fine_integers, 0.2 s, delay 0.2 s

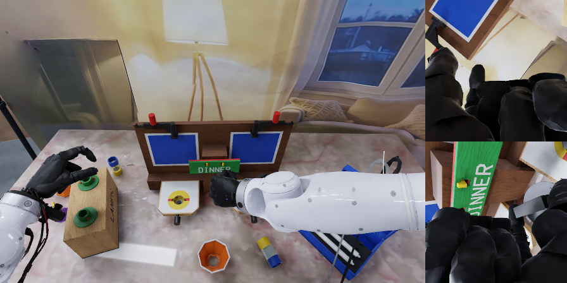R 465 -46 145, 41 -23 -88, -45 -89 3, 32, tips -18 -126 181, -14 -172 183, -18 -134 104, -4 -136 98, 14 -135 95. L 452 306 272, 41 -91 1, 91 41 0, 23, tips 11 137 194, 11 171 182, 1 131 108, 14 131 99, 30 132 94. Camera 84 -9 723, 71 2 -70, 3 -100 0
46531,-4574,14544,28437,-6620,6975,3230,-1816,-12622,18122,-1402,-17193,18292,-1787,-13401,10412,-405,-13602,9794,1359,-13458,9515,45232,30569,27228,8851,13659,-8938,2346,1135,13693,19353,1136,17074,18179,84,13063,10816,1392,13091,9866,3023,13155,9391

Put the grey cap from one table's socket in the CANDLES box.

45229,-10958,14988,27360,-8747,6722,0,-1822,-12643,18117,-1450,-17266,18328,-1787,-13401,10411,-405,-13602,9793,1359,-13458,9514,45237,30562,27208,8860,13664,-8933,2516,1194,13652,19355,1165,17026,18153,84,13063,10816,1392,13091,9865,3022,13155,9391
